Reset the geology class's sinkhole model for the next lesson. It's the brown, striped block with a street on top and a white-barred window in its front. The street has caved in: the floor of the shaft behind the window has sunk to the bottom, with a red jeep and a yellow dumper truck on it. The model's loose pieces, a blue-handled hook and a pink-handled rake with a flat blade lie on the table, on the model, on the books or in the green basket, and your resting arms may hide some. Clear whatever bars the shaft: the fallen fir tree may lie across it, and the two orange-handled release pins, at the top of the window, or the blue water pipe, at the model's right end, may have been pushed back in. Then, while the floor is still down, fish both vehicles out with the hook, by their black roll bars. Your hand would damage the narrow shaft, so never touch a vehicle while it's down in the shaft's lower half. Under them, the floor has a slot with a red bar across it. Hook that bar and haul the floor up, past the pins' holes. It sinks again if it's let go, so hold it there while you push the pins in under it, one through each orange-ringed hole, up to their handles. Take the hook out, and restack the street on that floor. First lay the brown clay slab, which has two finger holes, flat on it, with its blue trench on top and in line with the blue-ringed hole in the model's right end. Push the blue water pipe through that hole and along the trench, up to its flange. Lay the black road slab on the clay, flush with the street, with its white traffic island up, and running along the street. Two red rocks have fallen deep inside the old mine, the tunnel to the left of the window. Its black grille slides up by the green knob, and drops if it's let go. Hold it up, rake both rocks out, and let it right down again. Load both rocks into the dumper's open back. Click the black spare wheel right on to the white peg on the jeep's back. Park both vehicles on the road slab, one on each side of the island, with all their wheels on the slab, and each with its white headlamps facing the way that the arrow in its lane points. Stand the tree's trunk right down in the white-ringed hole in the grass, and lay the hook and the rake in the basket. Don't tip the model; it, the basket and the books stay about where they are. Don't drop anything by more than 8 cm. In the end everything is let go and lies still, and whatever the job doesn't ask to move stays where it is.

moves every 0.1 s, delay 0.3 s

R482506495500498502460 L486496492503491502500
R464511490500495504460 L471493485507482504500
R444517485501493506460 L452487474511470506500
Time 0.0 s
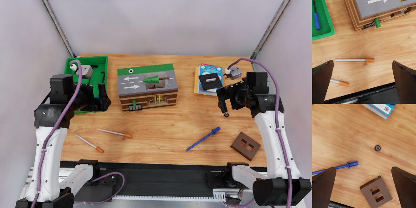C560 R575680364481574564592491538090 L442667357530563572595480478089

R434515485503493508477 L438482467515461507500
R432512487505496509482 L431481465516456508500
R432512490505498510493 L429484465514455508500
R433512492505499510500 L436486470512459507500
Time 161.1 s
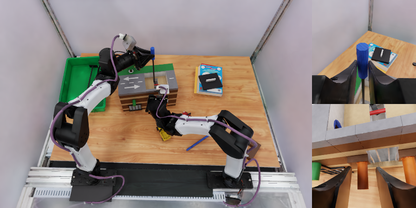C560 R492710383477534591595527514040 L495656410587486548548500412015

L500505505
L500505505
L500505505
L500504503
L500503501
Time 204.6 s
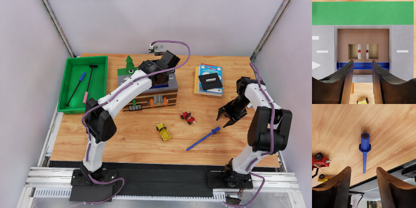C560 R577720356483598491555502417042 L498686401491566575599500512027

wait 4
R499510500
R498519499
R496531498
R494540494500500499500
R495539495
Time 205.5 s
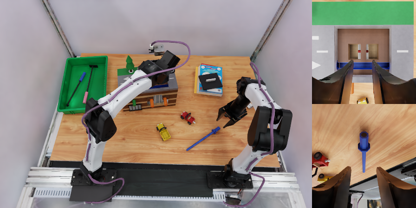C560 R578721356483598492555503417042 L498686401491566575599500512027

R496535499
R497527502
R497523501
R496517499
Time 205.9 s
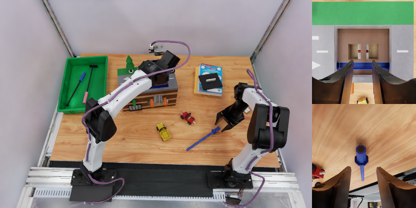C560 R577731354483598490554501416042 L498686401491566575599500512027

R496512498
R496508497
R496507495
R496507494
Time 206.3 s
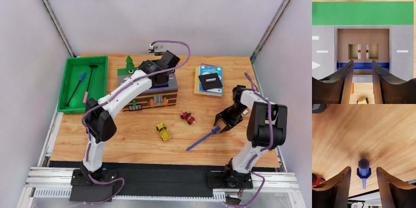C560 R577735356483598493554503416042 L498686401491566575599500512027

R496506494
R497505494
R498503497
R500502499
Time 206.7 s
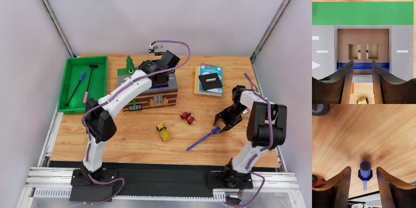C560 R577736355483598493555503416042 L498686401491566575599500512027

hold
hold
R500500499500500500460
R500500499499500500460
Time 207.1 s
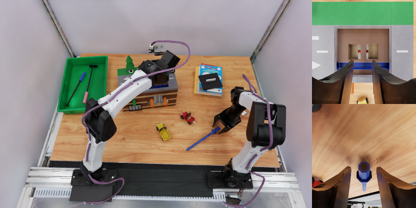C560 R576736355483598492554503416042 L498686401491566575599500512027

R500500499499500500473
R500499500500500500486
R500499500500500500486
R500499500500500500486
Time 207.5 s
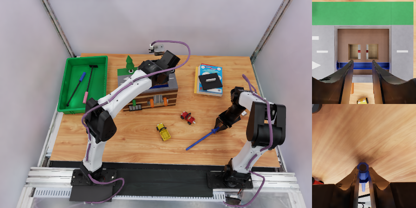C560 R576737355483598492554503416015 L498686401491566575599500512027

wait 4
R500487500
R500475500
R502458511501502501490
R504442525505505502490
R507433540507508503490
R508431543507511504490
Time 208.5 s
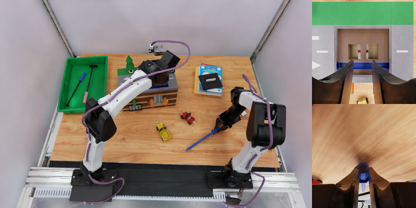C560 R576734354483598489554501416016 L498686401491566575599500512027

R508434544506513506490
R508442544503515507490
R508455548502516509490
R508463553503517510490
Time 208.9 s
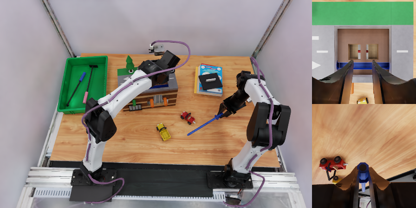C560 R579714370482598503549512413016 L498686401491566575599500512027

R509477560505519510490
R510488565506520510490
R504498562507519510490
R498502560507518510490
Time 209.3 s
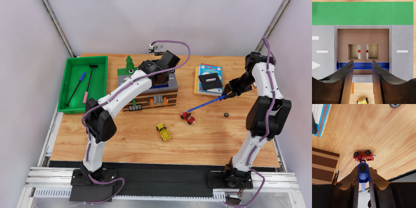C560 R582703388477597511535519408016 L498686401491566575599500512027

R488498539506513507490
R480492525507508505490
R477488513507504503490
R475487508507502503490
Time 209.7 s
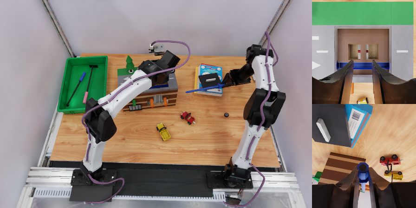C560 R583706404473595516517521404016 L498686401491566575599500512027

R484484506507502502490
R493479507508502501490
R499477507509502501490
R500478506508501501490
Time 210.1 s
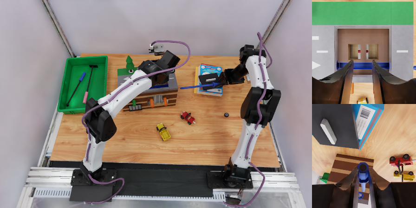C560 R576709405472595515514520403016 L498686401491566575599500512027

R500478506508500501490
R500479505508500501490
R500480505508500501490
R500485504506500501490
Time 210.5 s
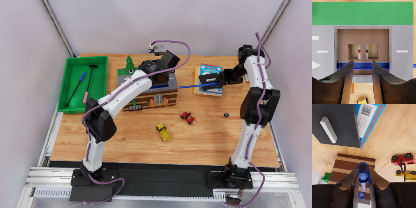C560 R576708406472595517513521403016 L498686401491566575599500512027

R500494503
R500503501
R500507501
R501507501
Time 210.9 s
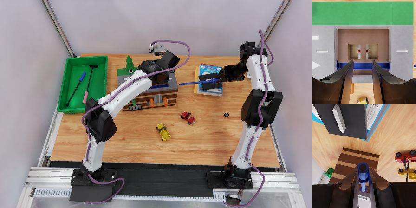C560 R575702407471593524513529405016 L498686401491566575599500512027

R501507500
R501507500
R500507500
R500507500
R500506500
R500505500
R500502500
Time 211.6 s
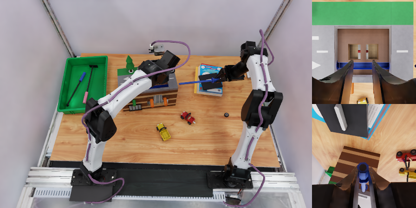C560 R575702407471593524513529405016 L498686401491566575599500512027

hold
hold
hold
R498500499500501498490
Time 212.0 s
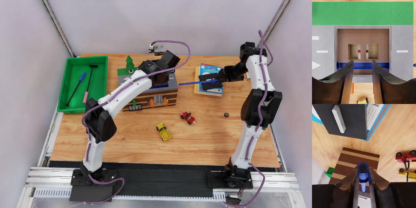C560 R575703407471593523513528405016 L498686401491566575599500512027

R496500499
R495500499
R496499498500501497490
R495498498501501497490
R495497498501500497490
R496496498
R497493499502501497490
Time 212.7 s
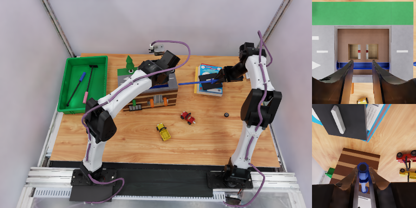C560 R574704407471593522512527404016 L498686401491566575599500512027

R497493499502501497490
R497493498502501497490
R498492498502500497490
R499491498502500498490
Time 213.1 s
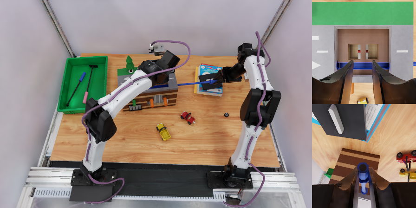C560 R573705407471593522512526404016 L498686401491566575599500512027

R499490498502500498490
R499490498502500497490
R499490498502500498490
R499490498
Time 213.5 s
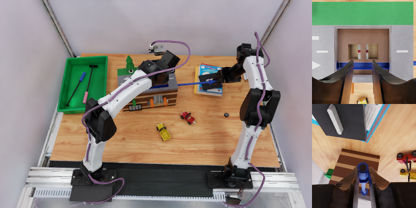C560 R573706407471593522512526404016 L498686401491566575599500512027

R500491498
R500495498
hold
R500503499
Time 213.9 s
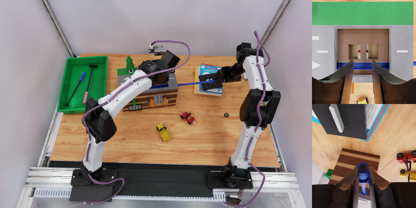C560 R572703407473593524513528405016 L498686401491566575599500512027

R500503499
R500503499
R500503499
R500503499
R500503499
R500503500
R500503500
R500503500
R502503500
R505504500
R507504500
R508505500
R506504500
R505504500
R505504501
R505504501
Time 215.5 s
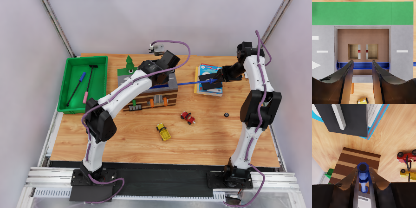C560 R573703406473593524513528405016 L498686401491566575599500512027

R505504501
R504504502
R502504502
R500503502
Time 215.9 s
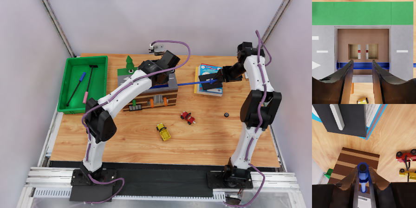C560 R573703406473593523513528405016 L498686401491566575599500512027

R499501502
R499499501
R499497501
R499497502
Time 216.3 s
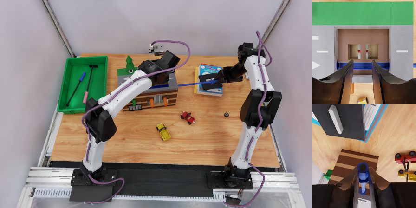C560 R574704406473594522513526404016 L498686401491566575599500512027

R499498501
R499498501
R500498501
R500498501
R500498501
R500498501
R499498501
R498497501
R497498501
R496498500
R497498500
R497498500
R497498500
R496498499
R496498499
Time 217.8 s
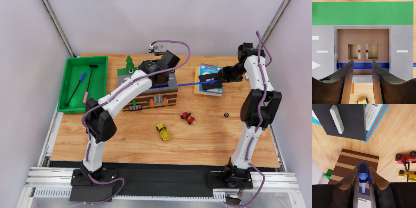C560 R574704407473593523513528405016 L498686401491566575599500512027

R495498499
R495498499
R495498498
R495498498
R495498498
R496498498
R497498498
R499498498
R500498499
R501497499
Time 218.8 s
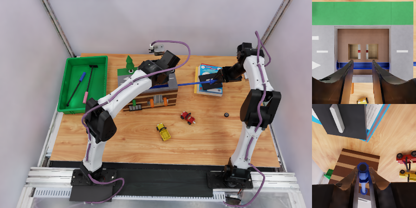C560 R573704407473593523513527405016 L498686401491566575599500512027

R501496500
R501497500
hold
hold
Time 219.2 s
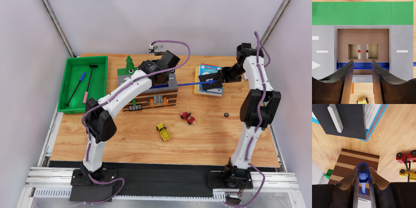C560 R573704406473593523512527404016 L498686401491566575599500512027

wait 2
R500501500
R499501500
R498501500
R496501500
R496501500
R495500499
R496500499
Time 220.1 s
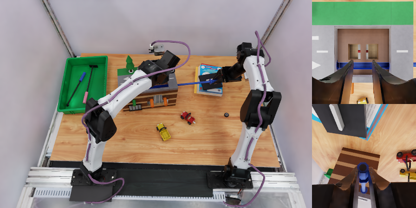C560 R572703406473593523513528405016 L498686401491566575599500512027

R496500499
R497499500
R498498500
hold
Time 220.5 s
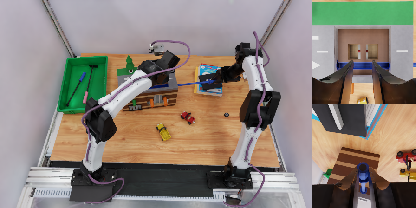C560 R571704406473593523513527405016 L498686401491566575599500512027

hold
hold
hold
hold
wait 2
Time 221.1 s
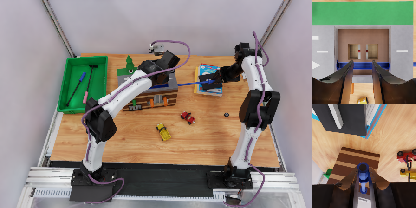C560 R571704406473594523513527405016 L498686401491566575599500512027

hold
R495500499
R491500499
R486500498
R484500499
R484501498
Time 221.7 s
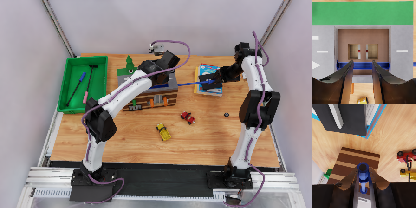C560 R570704406473594523513527405016 L498686401491566575599500512027

R485501499
R486501499
R486501499
R485501499
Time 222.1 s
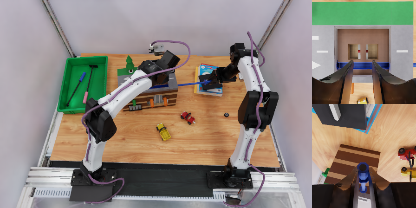C560 R565704405473594523513527405016 L498686401491566575599500512027

R485501499
R486501499
R487501499
R492501500
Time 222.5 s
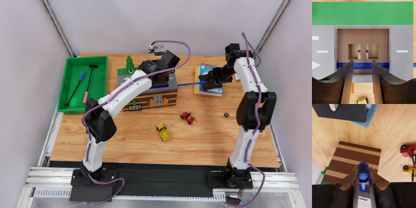C560 R560704404473594523513527405016 L498686401491566575599500512027

R496501501
hold
hold
hold
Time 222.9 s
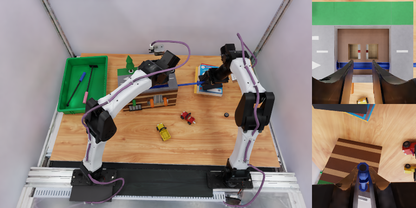C560 R556704404473594523513527405016 L498686401491566575599500512027

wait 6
R492501499
R485501498
R477501497
R473500496
R474499495
R476498495500501500490
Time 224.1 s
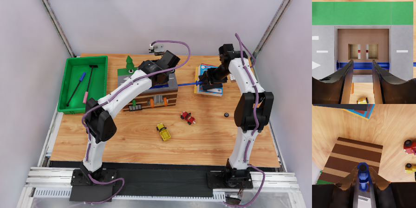C560 R553704404473593523513527405016 L498686401491566575599500512027

R477498496
R477499496
R479499496
R481499496
